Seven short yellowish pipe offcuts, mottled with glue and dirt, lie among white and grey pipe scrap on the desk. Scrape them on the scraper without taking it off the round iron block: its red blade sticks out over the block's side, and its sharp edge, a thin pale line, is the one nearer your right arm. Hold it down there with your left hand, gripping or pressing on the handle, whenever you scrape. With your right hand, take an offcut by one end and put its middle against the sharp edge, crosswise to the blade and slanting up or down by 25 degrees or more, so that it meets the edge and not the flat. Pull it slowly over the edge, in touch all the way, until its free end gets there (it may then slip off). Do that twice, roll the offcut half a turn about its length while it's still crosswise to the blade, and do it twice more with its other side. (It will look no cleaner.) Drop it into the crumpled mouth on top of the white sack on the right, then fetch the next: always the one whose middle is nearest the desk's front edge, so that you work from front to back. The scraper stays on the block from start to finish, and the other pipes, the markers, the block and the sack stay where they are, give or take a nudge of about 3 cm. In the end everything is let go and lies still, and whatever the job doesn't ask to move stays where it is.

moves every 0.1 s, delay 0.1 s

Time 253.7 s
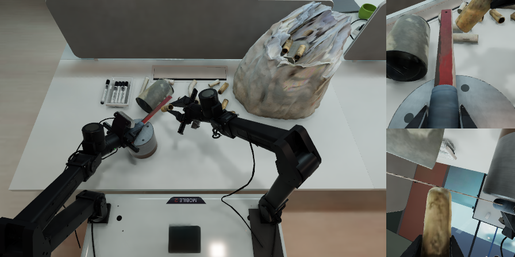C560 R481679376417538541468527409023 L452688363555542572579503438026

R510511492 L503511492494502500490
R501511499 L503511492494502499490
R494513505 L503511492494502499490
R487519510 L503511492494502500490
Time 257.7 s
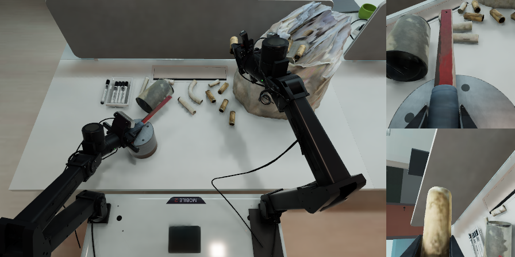C560 R539620398470529591547588488023 L452688363555542572579503438026

R559479525509507453490 L503511492494502500490
R560483525506508453490 L503511492494502499490
R562485525503508452490 L503511492494502499490
R563489526500508454490 L503511492494502499490
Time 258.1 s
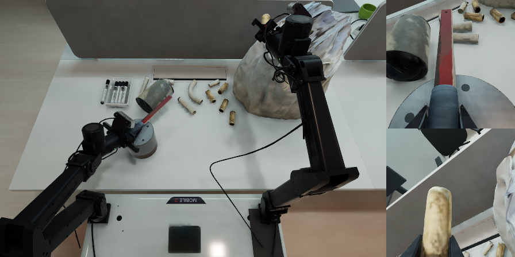C560 R562611408497527596586550489023 L452688363555542572579503438026

R564493526497508456490 L503511492494502500490
R563499525495506465490 L503511492494502499490
R562503525495504473490 L503511492494502499490
R552507521496502484490 L503511492494503499490
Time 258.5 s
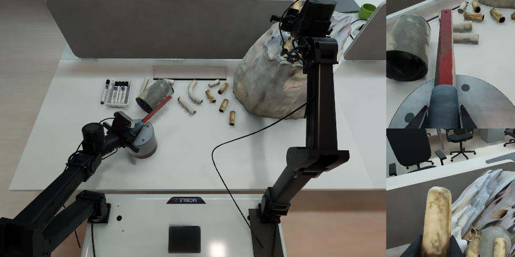C560 R588609419518526595598507479023 L452688363555543572579503438026

R541509518497499492490 L503511492495502499490
R525507512499498497490 L503511492495502500490
R515505508 L503511492494502500490
R505501505 L503511492494502500490
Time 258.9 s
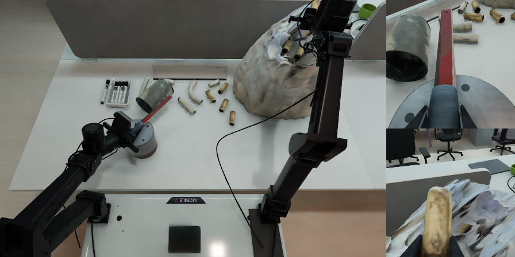C560 R600612423520527594598500479023 L452688363555542572579503438026

R502500503 L503511492494502499490
L503511492494502499490
L503511492494502499490
L503511492494502500490
L503511492494502500490
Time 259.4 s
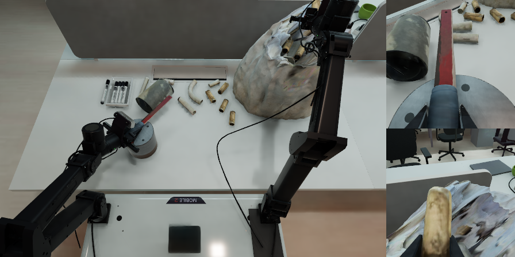C560 R600612424520527594598500480023 L452688363555542572579503438026

L503511492494502499490
L503511492494502499490
L503511492495502499490
L503511492495502499490
L503511492494502499490
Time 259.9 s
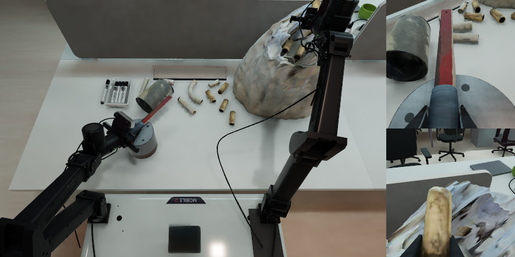C560 R600612424519527594598500480023 L452688363555542572579503438026

L503511492494503499490
L503511492494502499490
L503511492494502500490
L503511492494502500490
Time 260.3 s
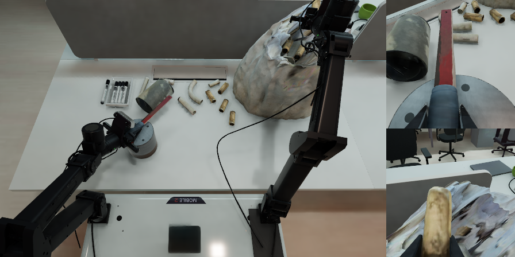C560 R600612424519527594598500480023 L452688363555542572579503438026

R500500500500500500528 L503511492494502500490
R500500500500500500528 L503511492494502500490
R500500500500500500522 L503511492495502500490
R500501500499500500505 L503511492495502499490
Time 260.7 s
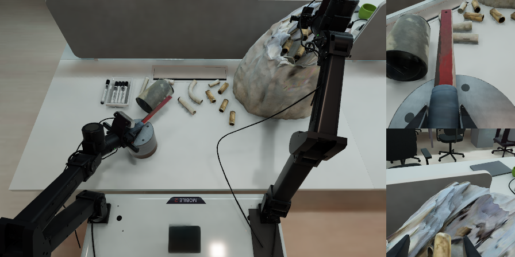C560 R600612424519526594598500480049 L452688363555543572579503438026

L503511492495502499490
R500502499 L503511492494502500490
R500503499 L503511492494503500490
R496501495 L503511492494502499490
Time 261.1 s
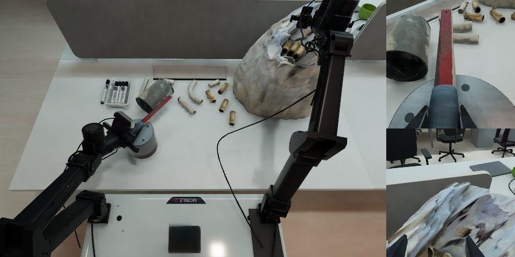C560 R600612424519527594598500480049 L452688363555543572579503438026

R491499490 L503511492494502499490
R478496475499500500500 L503511492495502500490
R469492463499500500500 L503511492494502500490
R460492452498500501500 L503511492494502499490
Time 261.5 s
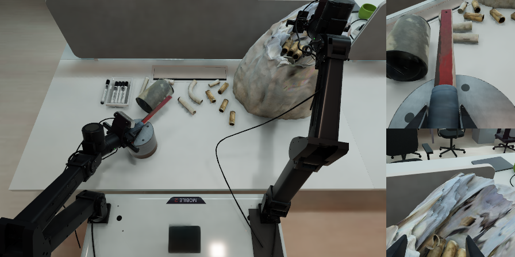C560 R591611414518529594598499482049 L452688363555542572579503438026

R457498447497501501500 L503511492494502499490
R455508446495502502500 L503511492494502499490
R456514447495502502500 L503511492494502500490
R459524449495502501500 L503511492495502499490
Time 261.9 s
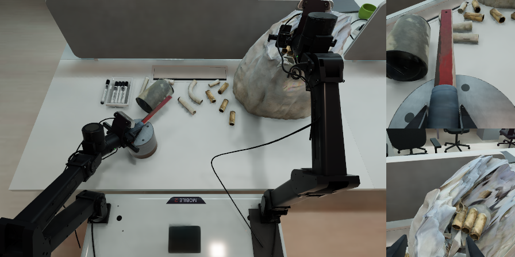C560 R572613393516534593599499483049 L452688363555542572579503438026

R461531451496503501500 L503511492494502499490
R464540457496503501500 L503511492494503499490
R467546462496503501500 L503511492494503499490
R473554471496503501500 L503511492494502500490
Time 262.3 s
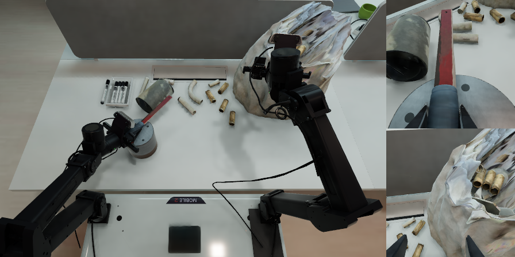C560 R556630376515540590599497484049 L452688363555542572578503438026

R476559477497504502500 L503511492494502500490
R481563487498504502500 L503511492494502500490
R485564493499503503500 L503511492495502500490
R489564500499503503505 L503511492495502500490
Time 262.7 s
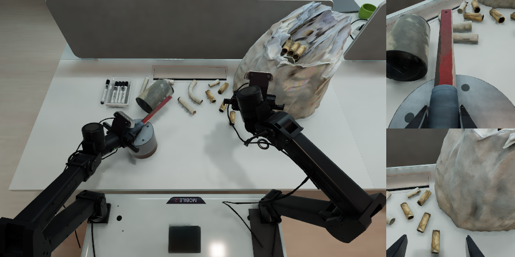C560 R549654370516545588599496484049 L452688363555543572579503438026

R490564505499502503505 L503511492495502500490
R493564512499502502500 L503511492494502499490
R494565516499501503500 L503511492494502499490
R495561519500500503500 L503511492494502500490
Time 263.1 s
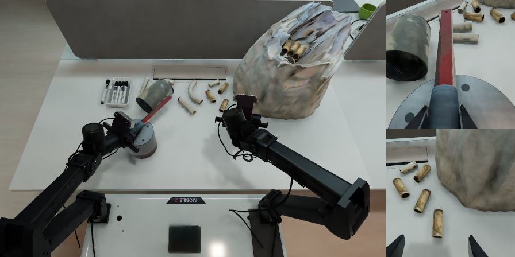C560 R547681373517549585598496482054 L452688363555542572579503438026

R496557520500500503500 L503511492494502500490
R497545519 L503511492494502499490
R497535517 L503511492494502499490
R498521513503500501500 L503511492494503499490
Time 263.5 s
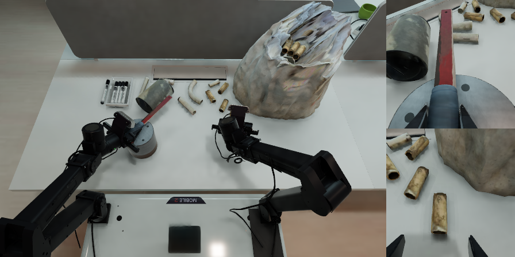C560 R546702379517552584598498482054 L452688363555543572579503438026

R499512509 L503511492495502499490
R500504505 L503511492495502500490
R500501501 L503511492494502500490
R500501500 L503511492494502500490
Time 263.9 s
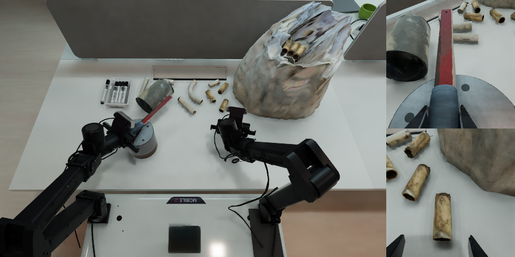C560 R546705381516550585598499482054 L452688363555542572579503438026

L503511492494502499490
L503511492494502499490
L503511492494502499490
L503511492494502500490
L503511492494502500490
L503511492494502499490
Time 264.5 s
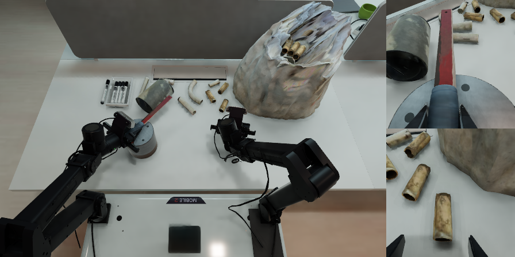C560 R546705381516550585598499482054 L452688363555543572579503438026

L503511492495502499490
L503511492495503499490
L503511492494503499490
L503511492494502500490
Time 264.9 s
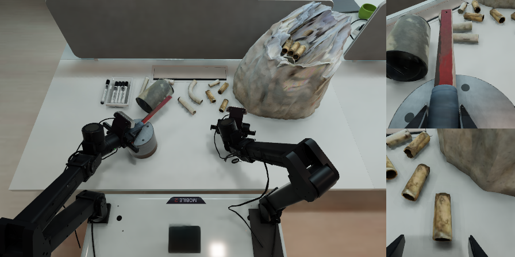C560 R546705381516550585598499482054 L452688363555542572578503438026

L503511492494502500490
L503511492494502500490
R501503502 L503511492494502500490
R501506503500499500500 L503511492495502500490
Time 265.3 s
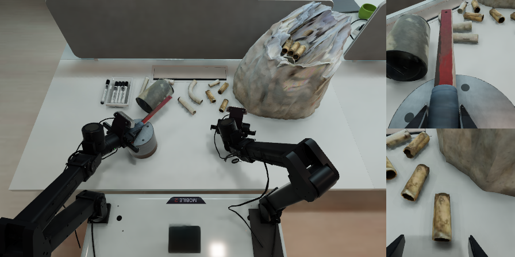C560 R546706381517550585598498482054 L452688363555543572579503438026

R502512508500498500500 L503511492495502499490
R502517513500496501500 L503511492495502499490
R501520514500496501490 L503511492494502500490
R499519514500496502490 L503511492494502500490
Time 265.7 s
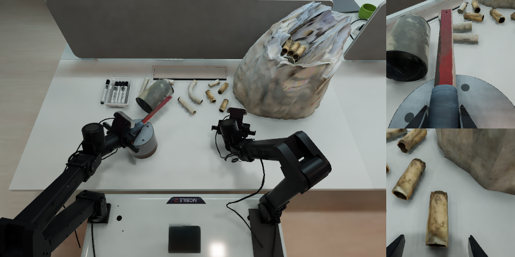C560 R548712385515550585599498483050 L452688363555542572579503438026

R499515513501497502492 L503511492494502499490
R499511511 L503511492494502499490
R498506508 L503511492494502499490
R498503506 L503511492494502500490
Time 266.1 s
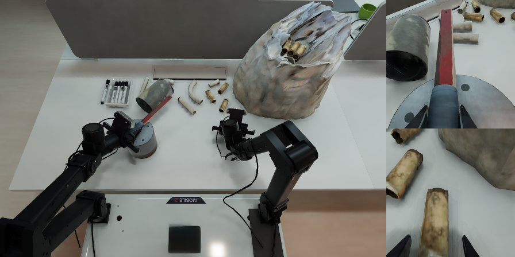C560 R548718388514551585599498485042 L452688363555542572579503438026

R498500504500499501460 L503511492494502499490
R498499503500499501460 L503511492494502499490
R498500502500499501473 L503511492495503499490
R498500501500499500477 L503511493495502499490
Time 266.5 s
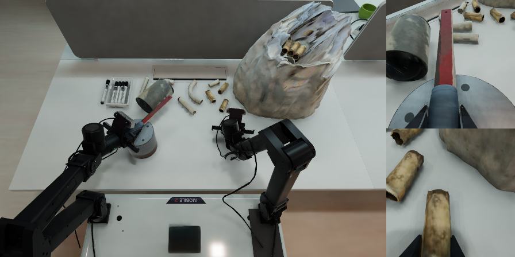C560 R548718389514550585599499485024 L452688363555542572579503438026

R498500501500499500477 L503511493494502500490
R498500501500499501477 L503511493494502500490
L503511492494502500490
L503511492495502500490
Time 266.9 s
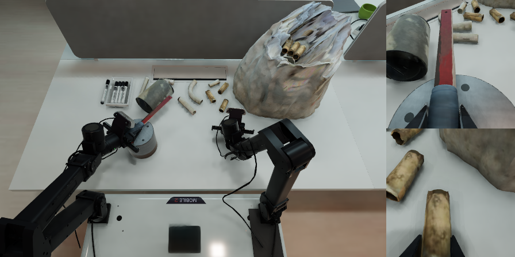C560 R548718389513550586599499485023 L452688363555543572579503438026

L503511492495502500490
L503511493495502499490
L503511492494502499490
L503511492494502500490
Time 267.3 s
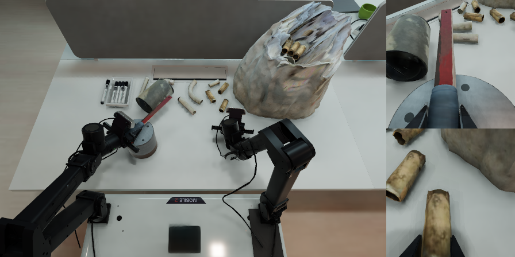C560 R547718389512550586599499486023 L452688363555542572579503438026

L503511492494502500490
L503511492494502499490
L503511492494502499490
L503511492495502499490
L503511493495502500490
L503511493494502500490
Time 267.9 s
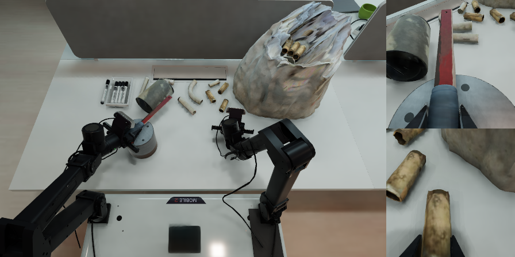C560 R547718389512550586599499486023 L452688363555542572579503438026

L503511492494502499490
R499494500 L503511492494502499490
R498487500 L503511492494502499490
R486476498498498498490 L503511492494502500490
